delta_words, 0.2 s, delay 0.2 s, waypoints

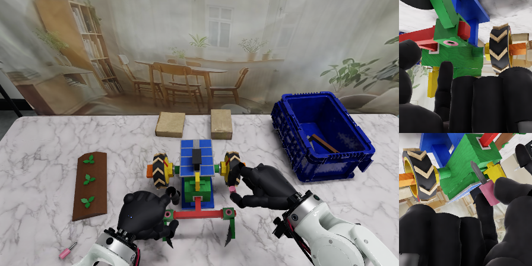R 73 504 292, -92 38 -3, 4 3 -100, 13, tips -9 -147 192, -1 -158 184, -30 -137 94, -13 -136 82, 2 -128 80. L -62 570 266, 66 72 20, -2 -25 97, 34, tips -36 145 188, -25 178 183, -29 139 86, -18 136 76, 1 130 70. Camera 715, 0 73 68, 100 0 0

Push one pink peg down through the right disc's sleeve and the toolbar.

R left 4 down 12 near 10 tipaway 0 close 8t499501501i500500500 L right 0 tipaway 0 close 2t500500500i500500500
